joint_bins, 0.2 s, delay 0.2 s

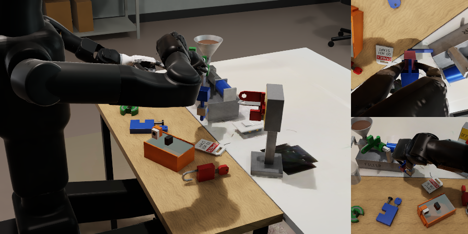R joints -80 -17 68 8 -42 12 54, 494 40 144, 20 -17 -97, 67 74 1, 17, tips 15 91 168, 13 126 188, 6 91 124, -9 97 116, -31 110 118. L joints -38 64 -66 12 -45 -4 21, 507 331 78, 40 -81 -42, 90 44 0, 91, tips -15 72 164, -15 176 167, -3 111 116, 11 112 111, 34 113 109. Camera -107 -1126 768, 37 79 -48, 91 -42 0

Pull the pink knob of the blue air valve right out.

127 130 129 126 128 131 130 0 128 128 128 128 128 128 128 128 128 128 128 128 128 128 128 128 128 128 128 128 128 128 254 128 128 128 128 128 128 128 128 128 128 128 128 128 128 128
